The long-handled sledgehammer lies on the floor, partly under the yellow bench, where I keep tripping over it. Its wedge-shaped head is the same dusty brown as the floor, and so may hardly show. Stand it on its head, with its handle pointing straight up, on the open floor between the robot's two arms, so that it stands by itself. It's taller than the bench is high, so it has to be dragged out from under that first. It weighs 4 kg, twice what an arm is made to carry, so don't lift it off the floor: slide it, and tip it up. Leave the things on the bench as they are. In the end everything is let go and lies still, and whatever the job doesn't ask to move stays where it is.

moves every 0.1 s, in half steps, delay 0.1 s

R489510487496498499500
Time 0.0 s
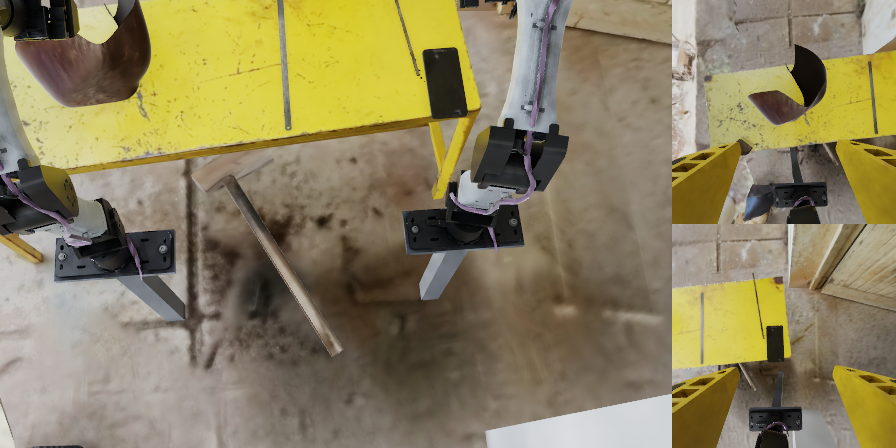C571 R557725420496588546600501507095 L381725407497588547600500505095

R475520475494496499500
R451538449489490495500
R431544427485486494500
R414554407481484493500
R409564395478486490500
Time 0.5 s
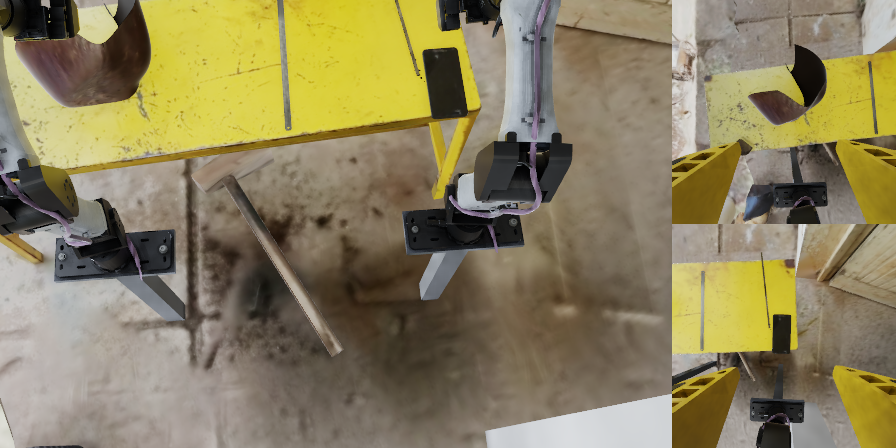C571 R546733412494592539599499517095 L381725407497588547600500505095

R407576386472488489500
R410580383470492488500
R415578384472496487500
R417578387472498487500
R418578389474500487500
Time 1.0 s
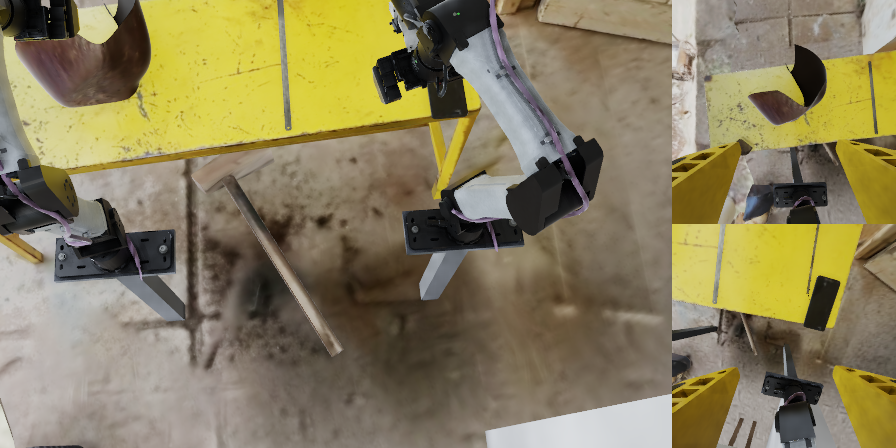C571 R525748391494597521593498536095 L381725407497588547600500505095

R417578393474500487500
R414584396474500487500
R408584397474500489500
R411590395475500492500
R409596395477498494500
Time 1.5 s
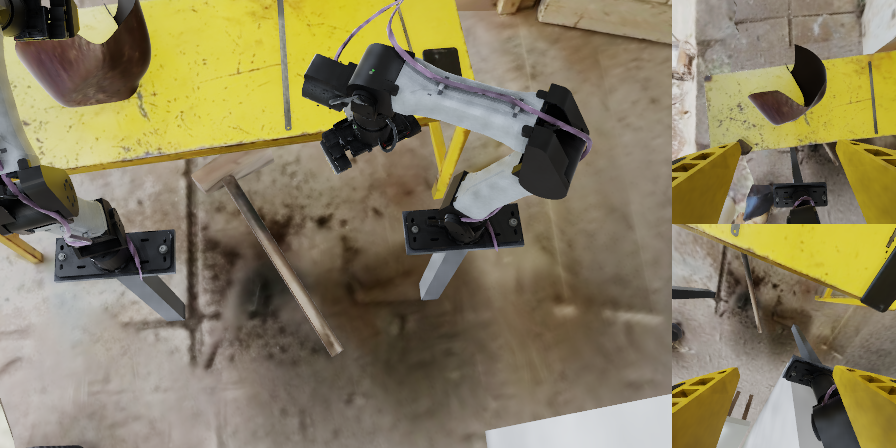C571 R504767367503600503587496549095 L381725407497588547600500505095

R420608398480500497500
R426618401482500498500
R442630409487502501500
R451640416491502504500
R463648425496504507500
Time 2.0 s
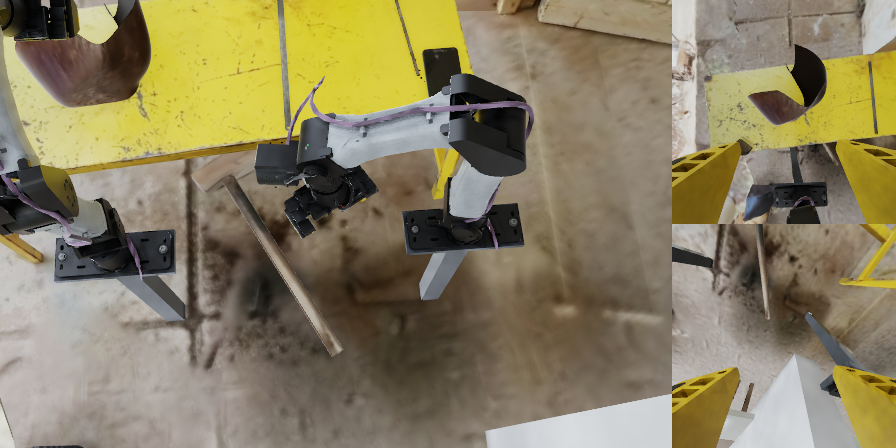C571 R492793348509599494583496555095 L381725407497588547600500505095

R466652430500506510500
R471654435503506513500
R470656437504506516500
R471656441504506517500
R470658445506508518500
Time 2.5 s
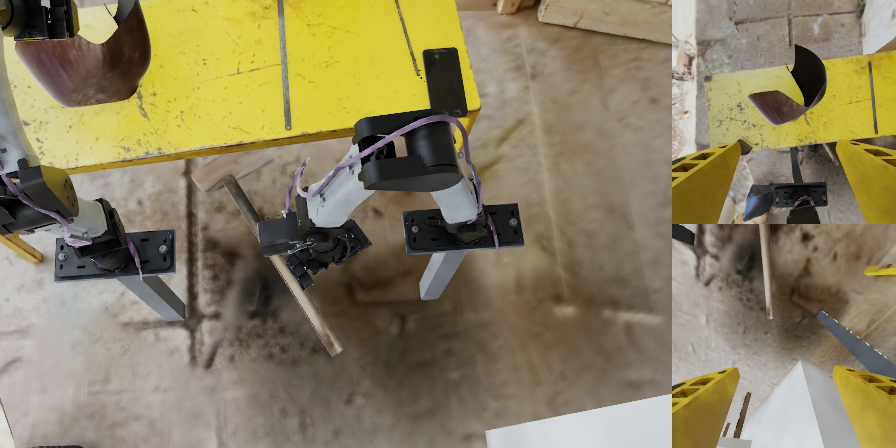C571 R492825335509599495583495556095 L381725407497588547600500505095

R471658450508508518500
R473660452508508518500
R470658455508508518500
R465660458507506520500
R471660468507506520500
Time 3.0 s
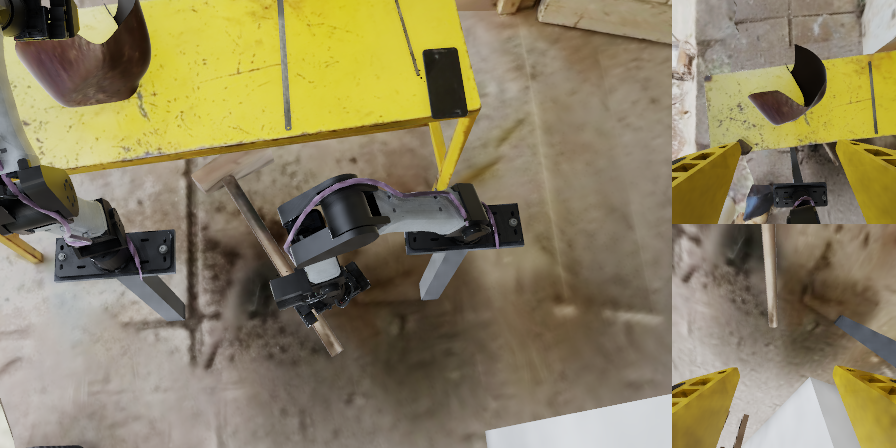C571 R491859326505600499583497555095 L381725407497588547600500505095

R480662474508506516500
R491652485509506515500
R496642491509506513500
R501622496508504510500
R504610499509504506500
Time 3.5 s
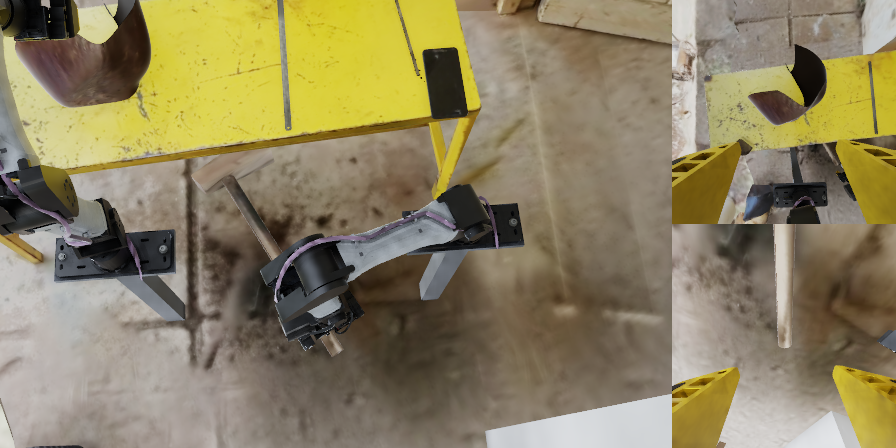C571 R489888321496600500584503554095 L381725407497588547600500505095

R509590504509502504500
R513578505510502500500
R518556511511502499500
R521544514511502497500
R525526516510502494500
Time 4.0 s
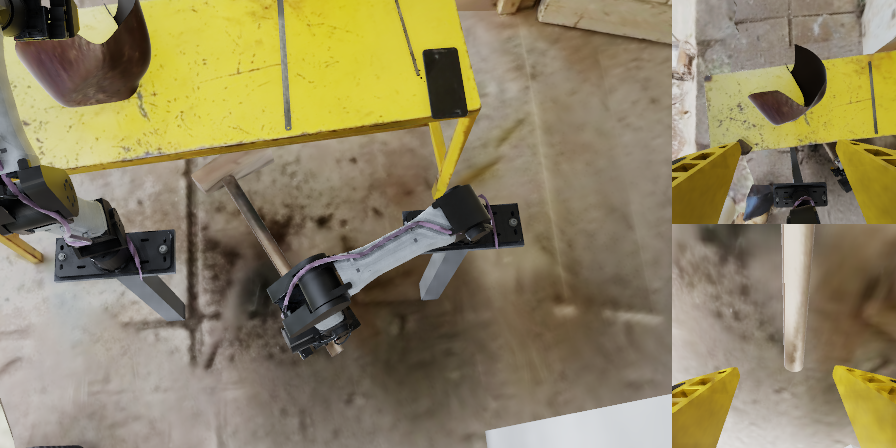C571 R486905319490600501584508553095 L381725407497588547600500505095

R525516516510500494500
R527510517510500494500
R527508517510500494500
R529508517510500492500
R529508515508500492500
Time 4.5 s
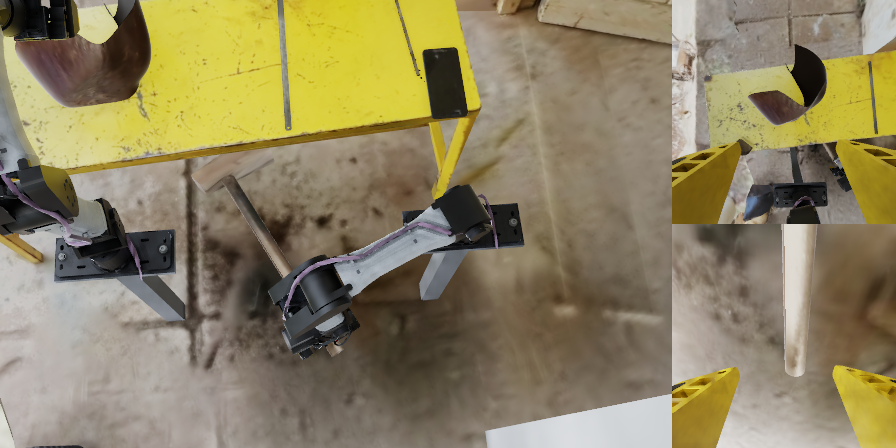C571 R486905319490599502584508553095 L381725407497588547600500505095

R527508515508500492500
R523506514506500493500
R514504510505500495500
R505500503
hold
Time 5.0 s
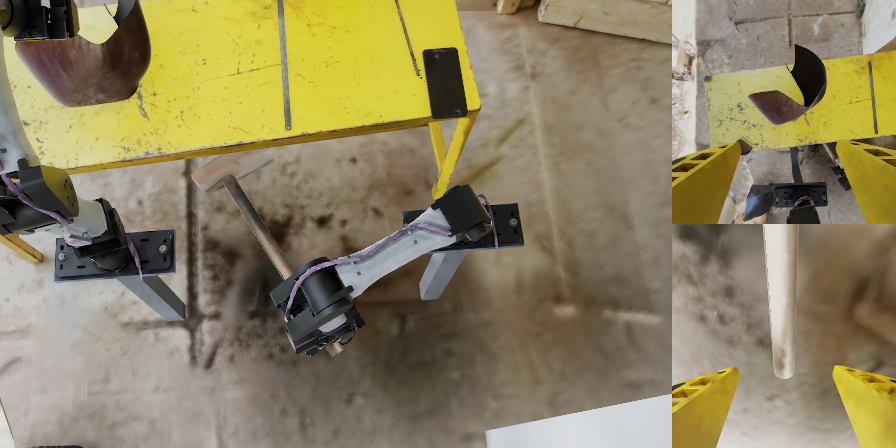C571 R490907321493600506585503553095 L381725407497588547600500505095

hold
hold
hold
R496508501
R497518503
R498534508
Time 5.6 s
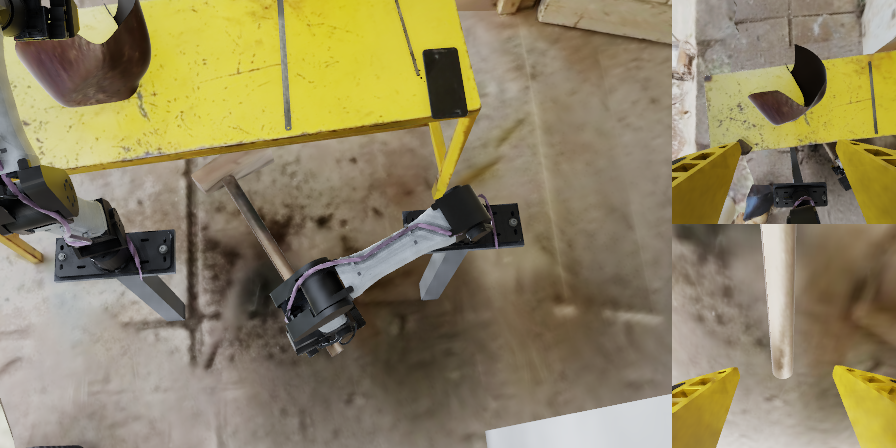C571 R489907321493600506584503553095 L381725407497588547600500505095

R505546514500502500500
R506552516
R502552515
R495544511
R488536507
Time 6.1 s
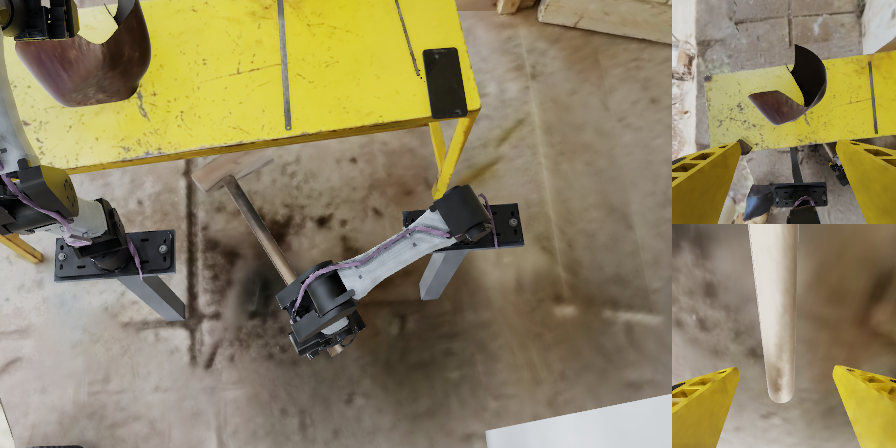C571 R490918322492600505585504553095 L381725407497588547600500505095

R486528505
R489524503
R494518507500498498486
R498512508501500496486
R501508511501500496492
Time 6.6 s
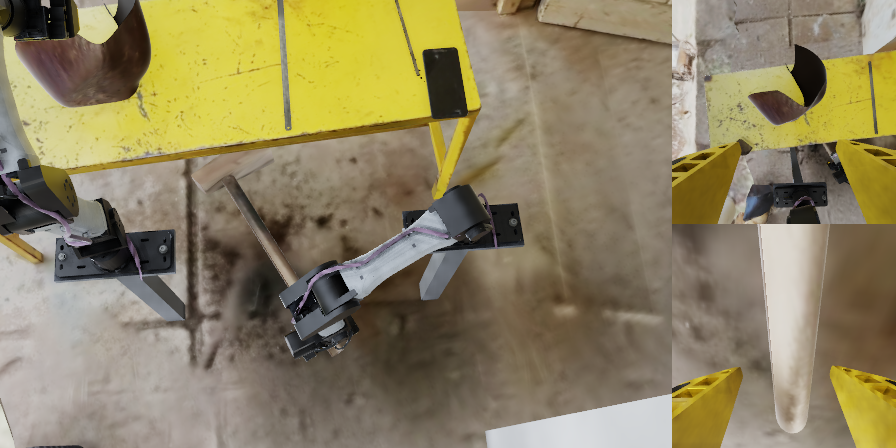C571 R487922321492600505585504553081 L381725407497588547600500505095

R502504509
R500502508
R502502507
R500502506
R501502504
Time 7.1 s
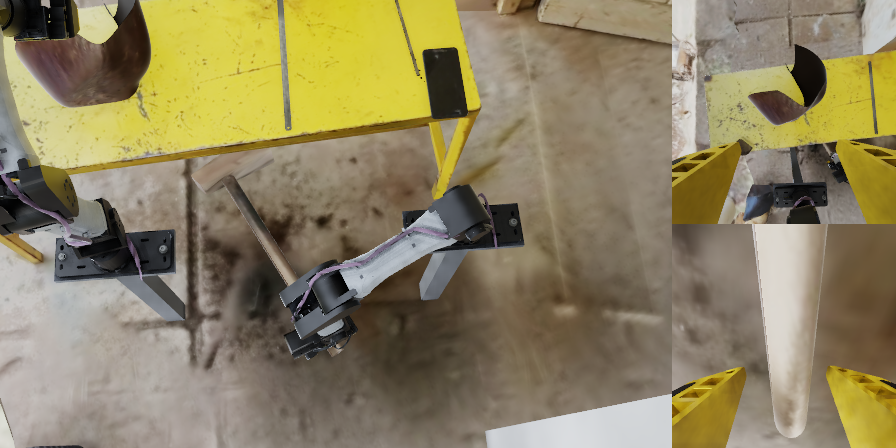C571 R487922321493600506585503553081 L381725407497588547600500505095

hold
hold
hold
hold
hold
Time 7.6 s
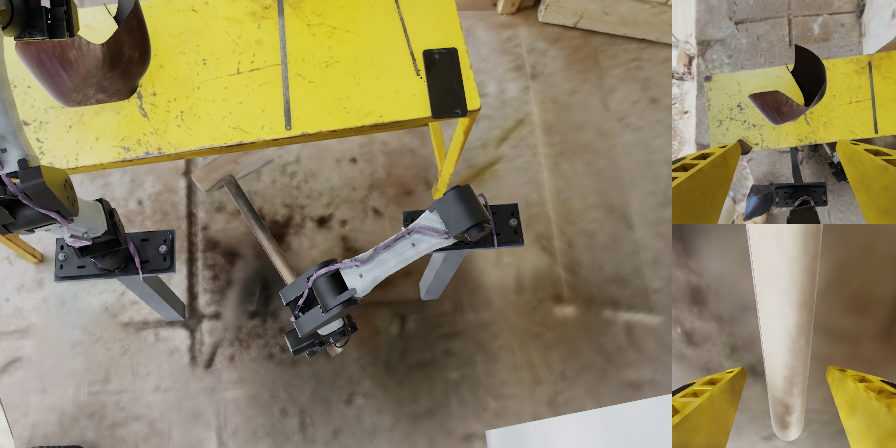C571 R487923322493600506585503553081 L381725407497588547600500505095

R498500500498500500460
R498500500498500500460
R499500498500500500460
R500500498500500500460
R499500496498500500467
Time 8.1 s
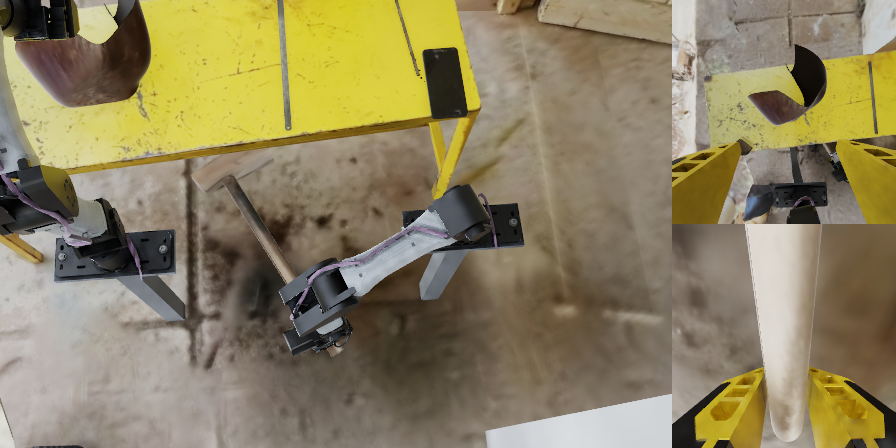C571 R487923322493600506585503553034 L381725407497588547600500505095

R499500498498500500467
R501500496500500500467
R502490492
R503480488496500499490
R507460479495500497490
R506438467493502496490
R508412442491504494490
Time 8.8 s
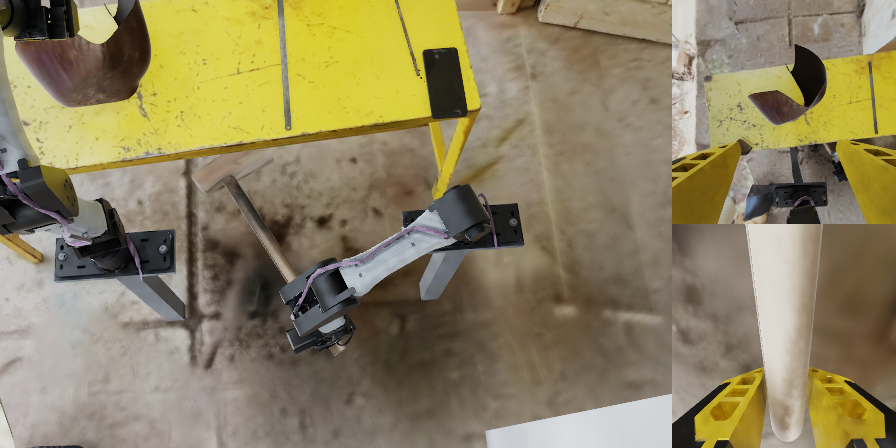C571 R490921323494600506583502555034 L381725407497588547600500505095

R504396417487508493490
R510390385480510491490
R516388362476510490490
R519388348472510489490
R521386340470510488490
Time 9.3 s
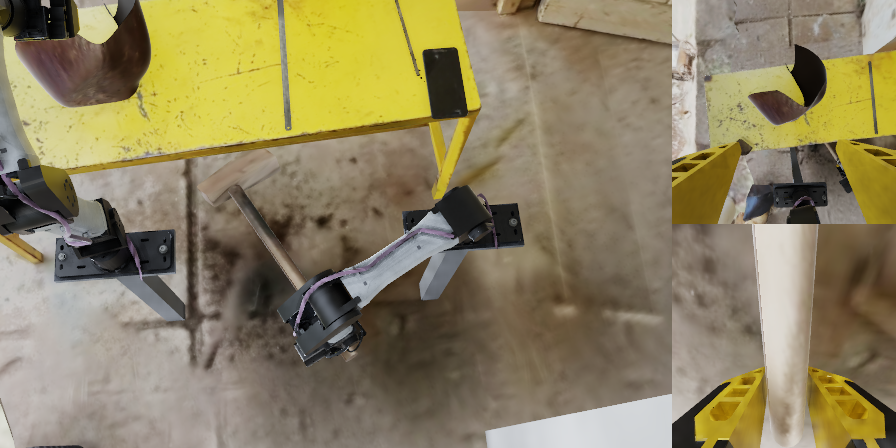C571 R497906314499600505582498557034 L381725407497588547600500505095

R522384336468510488490
R523382333468510488490
R526380329466510487490
R527376323465510485490
R528368321465510485490
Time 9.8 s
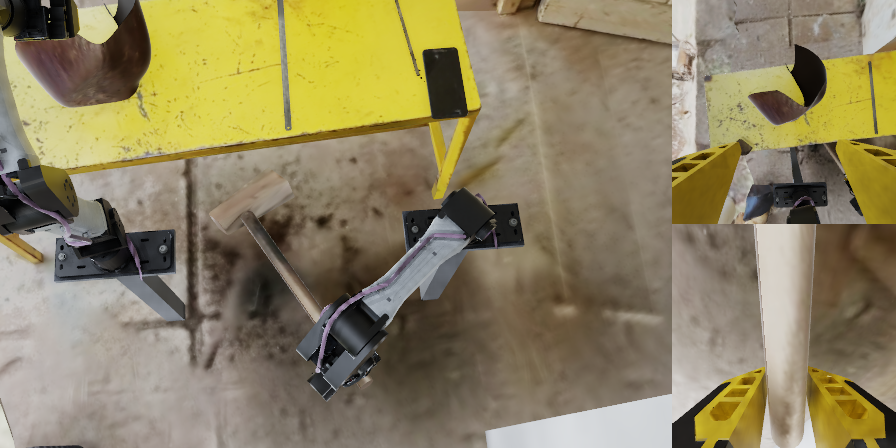C571 R505891297504600500582497557034 L381725407497588547600500505095

R530362322463510483490
R525346331463508483490
R525332341465508483490
R519318356465506485490
R516310368467506485490
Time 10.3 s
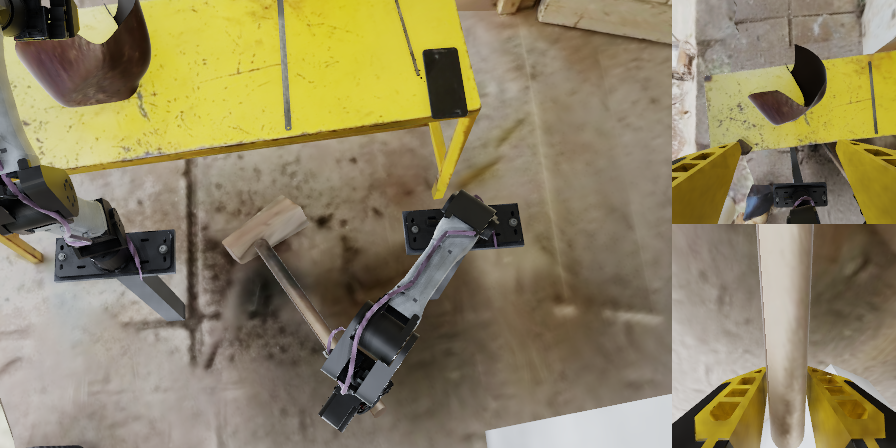C571 R510876282510599494582495557034 L381725407497588547600500505095

R514304378468506486490
R512302384470506486490
R515302388472506489490
R518304393470504488490
R522308396470504486490
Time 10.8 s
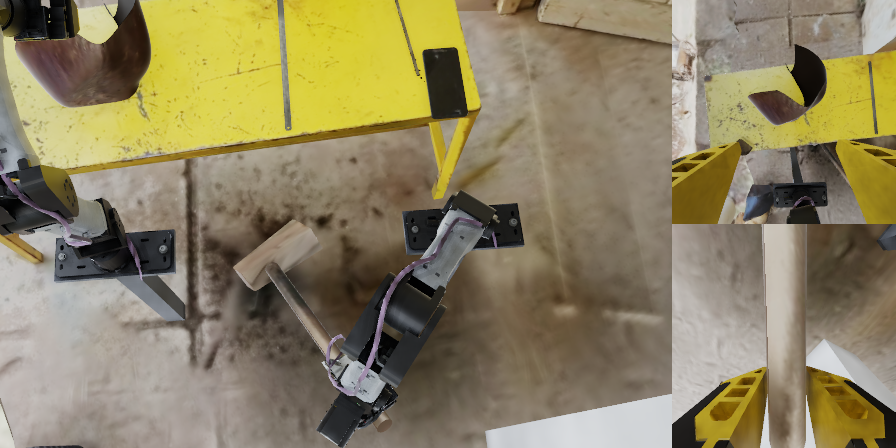C571 R511849274515598490581493558034 L381725407497588547600500505095

R525310399470504486490
R527316401470504486490
R527320401471506485490
R526326403471506485490
R528330406469508484490
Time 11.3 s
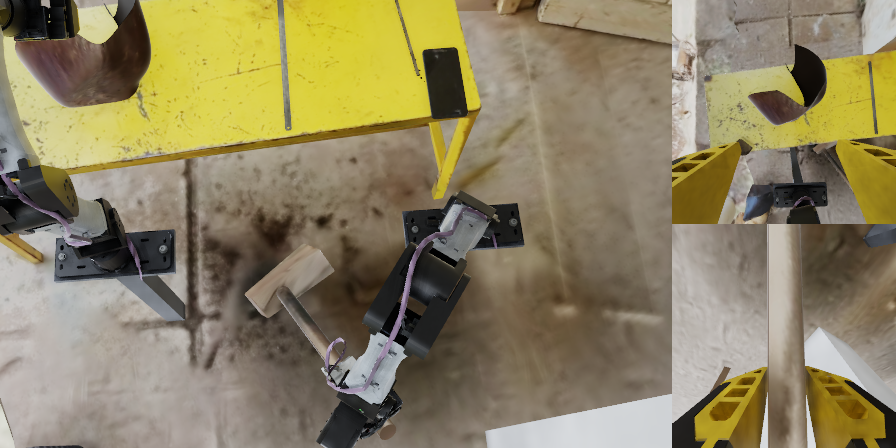C571 R512833269517598490580493560034 L381725407497588547600500505095

R530338411469508484490
R531346415469508484490
R521358431472508487490
R513366448474508487490
R498376477478508490490
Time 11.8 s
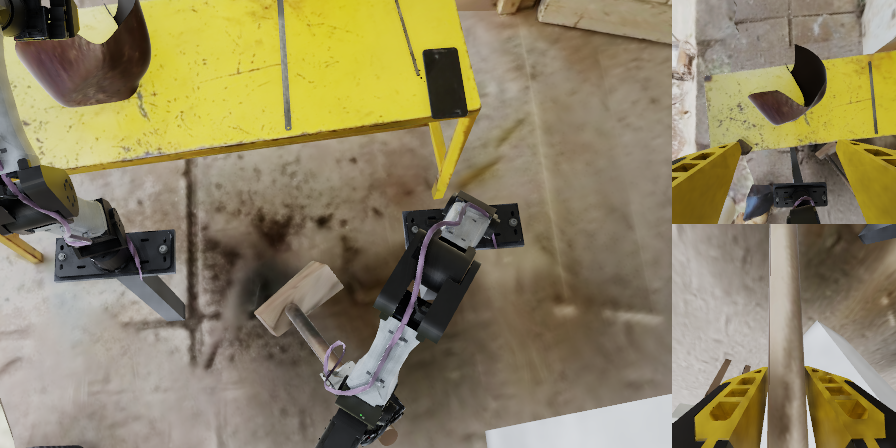C571 R512824267518598489579492561034 L381725407497588547600500505095

R482384500481510493490
R468392521483510496490
R464406538488510499490
R466418539491508502490
R470430536497508505490
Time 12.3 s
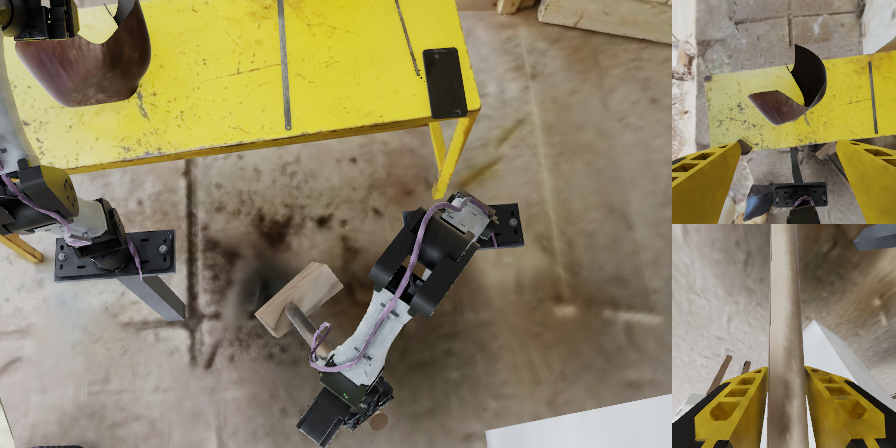C571 R507817274522596485578492562034 L381725407497588547600500505095

R480440522499508506490
R486448513500508506490
R492452508500508506490
R492454506500508506490
R491454504500508506490
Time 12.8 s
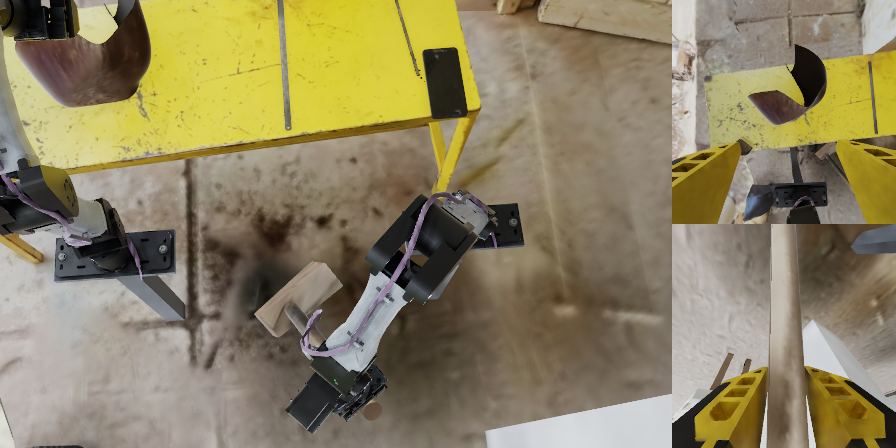C571 R505815276522596484578492563034 L381725407497588547600500505095

R491454504500510506490
R491456502499510506490
R494458500499510504490
R498464493496508501490
R504472484492506498490
